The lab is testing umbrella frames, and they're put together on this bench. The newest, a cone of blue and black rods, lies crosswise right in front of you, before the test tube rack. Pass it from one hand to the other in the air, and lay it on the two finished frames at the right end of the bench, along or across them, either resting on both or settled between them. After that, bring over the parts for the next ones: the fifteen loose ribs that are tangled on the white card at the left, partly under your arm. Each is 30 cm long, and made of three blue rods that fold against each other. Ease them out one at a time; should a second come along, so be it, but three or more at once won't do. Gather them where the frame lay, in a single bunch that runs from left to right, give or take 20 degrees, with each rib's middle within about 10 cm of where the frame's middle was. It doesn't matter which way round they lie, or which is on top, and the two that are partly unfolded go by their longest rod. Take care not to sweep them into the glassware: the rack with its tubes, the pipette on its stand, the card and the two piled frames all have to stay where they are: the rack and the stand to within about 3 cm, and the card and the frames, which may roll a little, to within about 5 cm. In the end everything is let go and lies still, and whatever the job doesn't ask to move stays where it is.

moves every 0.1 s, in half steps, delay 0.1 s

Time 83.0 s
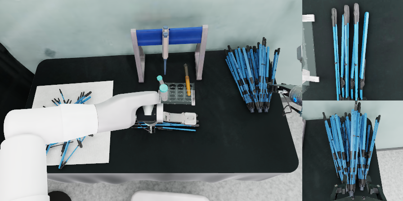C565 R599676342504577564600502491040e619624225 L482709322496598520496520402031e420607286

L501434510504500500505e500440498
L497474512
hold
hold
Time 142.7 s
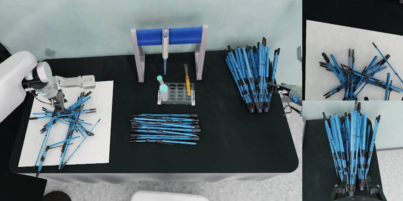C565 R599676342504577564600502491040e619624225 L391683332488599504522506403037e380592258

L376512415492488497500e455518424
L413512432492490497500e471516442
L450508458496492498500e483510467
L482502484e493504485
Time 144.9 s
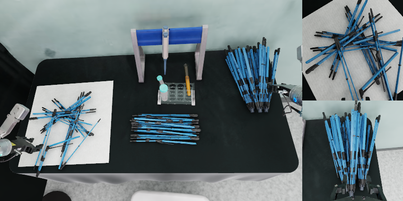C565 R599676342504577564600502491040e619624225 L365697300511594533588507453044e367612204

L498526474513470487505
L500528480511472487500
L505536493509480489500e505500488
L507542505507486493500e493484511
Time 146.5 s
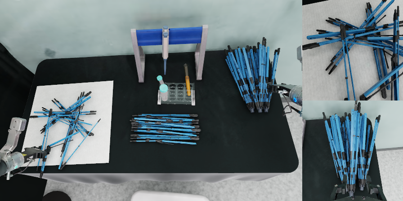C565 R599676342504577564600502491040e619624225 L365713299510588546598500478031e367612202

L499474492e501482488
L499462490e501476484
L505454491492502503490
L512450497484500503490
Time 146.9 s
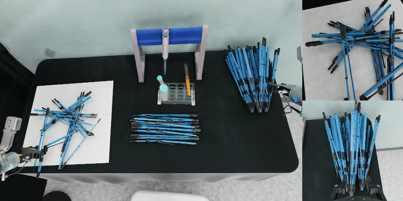C565 R599676342504577564600502491040e619624225 L365707297510589545598500478031e367610200

L531444509484500503490
L545444512484502503490
L566442516484502503490
L576442519484502503490
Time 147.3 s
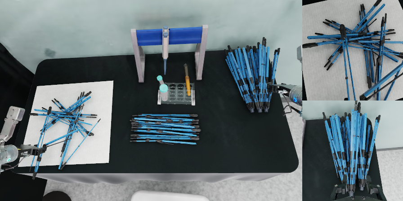C565 R599676342504577564600502491040e619624225 L371697297507595532598500479031e367609201

L552462517494504503490
L517484512
hold
hold
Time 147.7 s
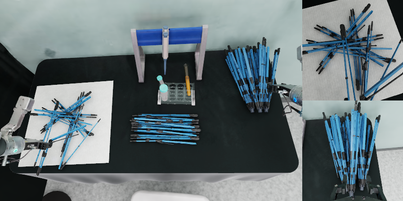C565 R599676342504577564600502491040e619624225 L379691299506596527597500478031e366609206

hold
L530504503500516500490
L561508506500532500490
L547506504498524498490
L546506502498524498490
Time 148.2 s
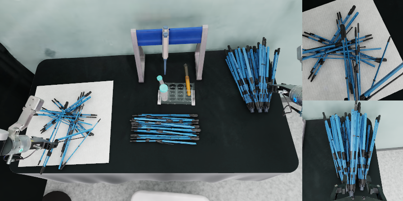C565 R599676342504577564600502491040e619624225 L386692300510596526594500466031e366608208

L559506507500532500490
L547504506500524500490
L547506506500524500490
L561508506500534500490
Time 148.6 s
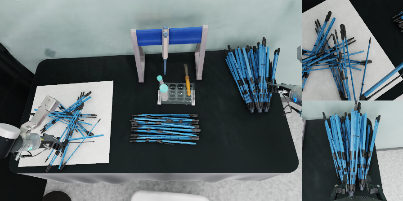C565 R599676342504577564600502491040e619624225 L396692301515596524586499449031e366606213

L549506504498524500490
L546508502498524500490
L563508504500534500490
L549506504500524500490
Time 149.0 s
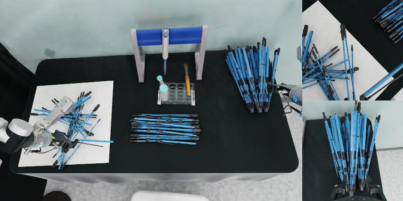C565 R599676342504577564600502491040e619624225 L406693302519596520574499433031e366604220

L547506504498524500490
L561510504498532500490
L547506504500524500490
L544508502500522500490
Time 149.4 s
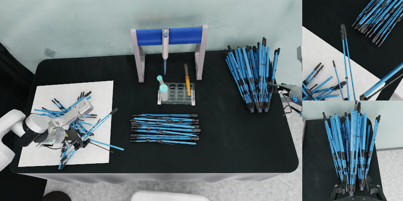C565 R599676342504577564600502491040e619624225 L417694303523596516560499420031e367603229

L561508504498530500490
L549506504498524500490
L549506506500520500490
L561508506500524500490
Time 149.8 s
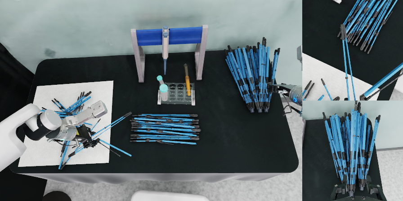C565 R599676342504577564600502491040e619624225 L427695304525596512546499411031e369602237

L559506505500522500490
L559506505498518500490
L567504508498518500490
L569504508500520500490
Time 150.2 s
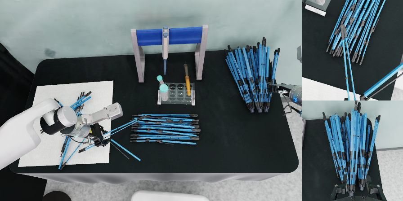C565 R599676342504577564600502491040e619624225 L439697305527596507533498405031e373601247

L569504508500520500490e531508551
L571504508500518500490e535510553
L573504507500518498490
L571506508500518500490
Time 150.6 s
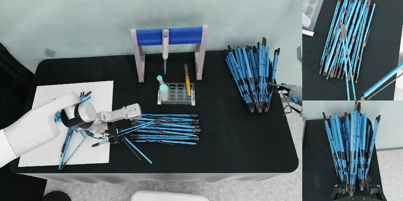C565 R599676342504577564600502491040e619624225 L453697307527596504520498402031e380601259

L573504507500518500490
L573504505500518500490
L573508505500516500490
L575512507498516500490
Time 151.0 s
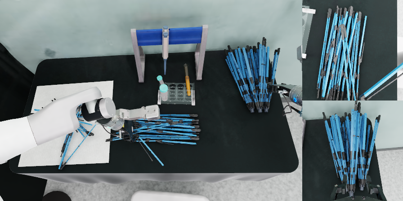C565 R599676342504577564600502491040e619624225 L467698309527596500508498400031e389602269

L569514506498516498490
L565524506500512498490
L561536506500508500490
L556534503500508500490
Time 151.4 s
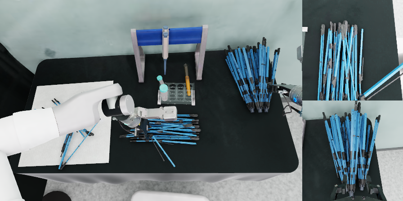C565 R599676342504577564600502491040e619624225 L481702310528596497498498400031e399604277

L532532501
L510534499
L500530498
L502522498
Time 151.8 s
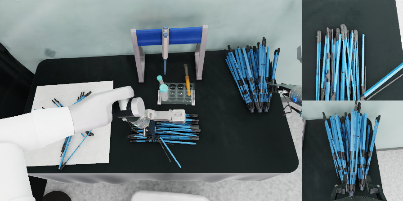C565 R599676342504577564600502491040e619624225 L486708311528596497496498400031e405608280

L502510500500500500514
L502504498500500500510
L502502498500500500508
hold
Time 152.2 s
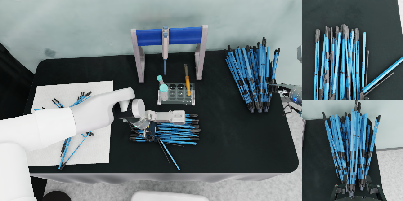C565 R599676342504577564600502491040e619624225 L486710311528596497496498400040e406609280

hold
hold
L502484500
L502468500
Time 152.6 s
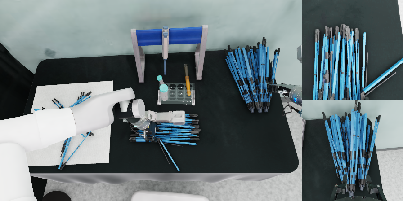C565 R599676342504577564600502491040e619624225 L486710310527596497496498400040e406609280

L500432504
L498406504
L501434508
L501476508
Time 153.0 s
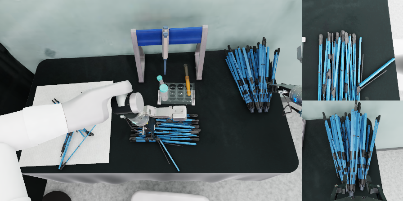C565 R599676342504577564600502491040e619624225 L486697310527596496496497400040e404603279

hold
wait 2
L469500517500494504500e491492495
L388500552501480516500e466478479
L285490590505460530500e436462456
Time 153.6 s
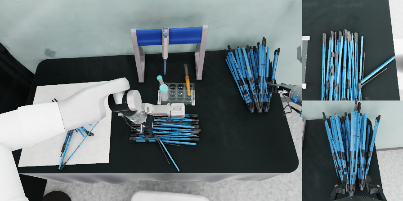C565 R599676342504577564600502491040e619624225 L481696313525597497499497400040e401601278

L201474596503440538500e413452430
L304478554502460522500e443470451
L287472525500452520500e440476439
L216464492494434525500e423476409
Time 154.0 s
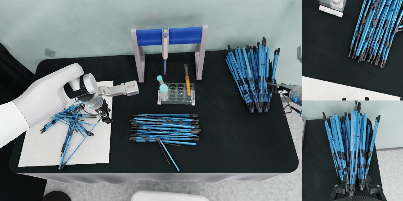C565 R599676342504577564600502491040e619624225 L435692326504600502530501405040e388594267

L292474493497450516500e445486431
L328482462495452507500e454496432
L309486427490442505500e448502414
L314496417492440505500e452512412
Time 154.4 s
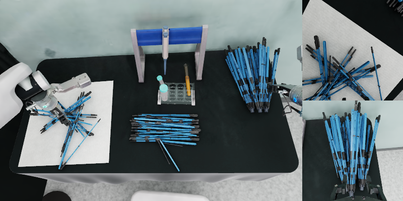C565 R599676342504577564600502491040e619624225 L390688320494600496564501424040e377592253

L400500441494466501500e473510446
L464500477498488500500e490506479
L492498499
L500498502
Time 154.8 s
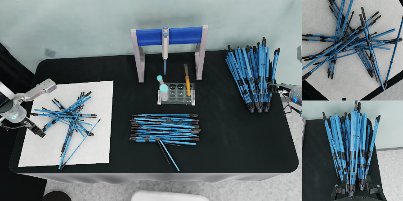C565 R599676342504577564600502491040e619624225 L371688310494599491579500439040e371594241

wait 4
L514514483508492499500
L529526465516484499500
L540534452516484495505
L542534452516484497505
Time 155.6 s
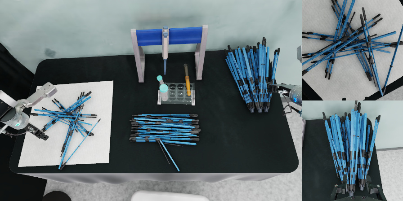C565 R599676342504577564600502491040e619624225 L375691306494600499584505445041e368598234

L540534450516484497506
L540534450516484497500
L538534450516484499500
L538534450516484499500
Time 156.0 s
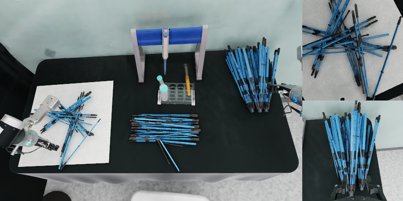C565 R599676342504577564600502491040e619624225 L382697298494599511590510457047e366605220

L536536459516486497505e501504450
L535538463514488497505e501486468
L519550466506492499500
L514558477502494498500
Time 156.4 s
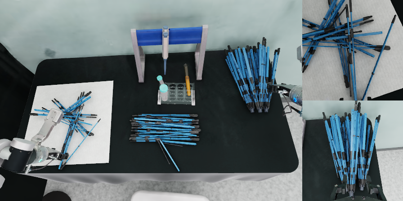C565 R599676342504577564600502491040e619624225 L389704291493597523594514468051e366607211

L503552492
L498546500
L496536504
L496528500
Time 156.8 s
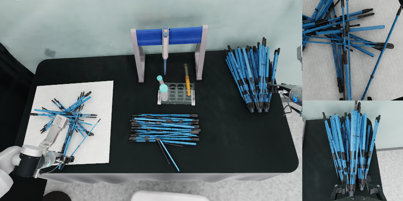C565 R599676342504577564600502491040e619624225 L390713291494597524595513470051e365606215

L498516498498500500460
L500508496500500500460
L500502498500500500460
L500502496498500500464e501494506
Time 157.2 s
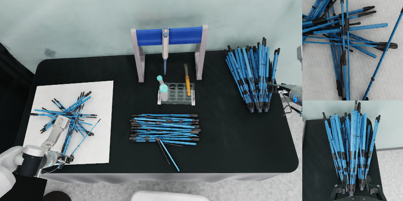C565 R599676342504577564600502491040e619624225 L389716291494597524594513470037e365605218

L500502496498500500464
L500504496500500500464
L500494498
L500486496
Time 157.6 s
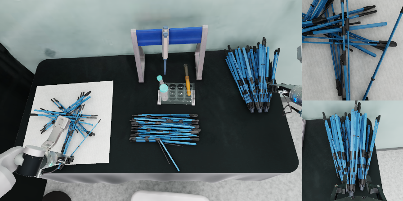C565 R599676342504577564600502491040e619624225 L389716290494597523595513470037e365605218

L502470498
L502458500
L509444505496500502490
L513434507490500505490
